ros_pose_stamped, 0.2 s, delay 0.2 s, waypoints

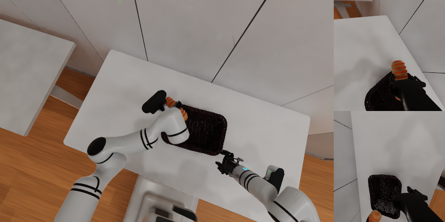R 338 -126 150, 25 27 -93, -96 -8 -28, 43. L 478 139 152, 39 13 -91, 82 -49 28, 54. Camera 286 100 889, 22 8 -97, 34 -94 0
right_pose: {position: {x: 0.3384, y: -0.1258, z: 0.1502}, orientation: {x: -0.734, y: 0.653, z: -0.004, w: 0.184}}
right_gripper: {position: 0.0431}
left_pose: {position: {x: 0.4776, y: 0.1390, z: 0.1520}, orientation: {x: 0.840, y: 0.501, z: 0.205, w: 0.045}}
left_gripper: {position: 0.0538}

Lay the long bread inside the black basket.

right_pose: {position: {x: 0.3382, y: -0.1259, z: 0.1501}, orientation: {x: -0.733, y: 0.654, z: -0.004, w: 0.186}}
right_gripper: {position: 0.0443}
left_pose: {position: {x: 0.4407, y: 0.0589, z: 0.1041}, orientation: {x: 0.841, y: 0.494, z: 0.220, w: 0.027}}
left_gripper: {position: 0.0364}
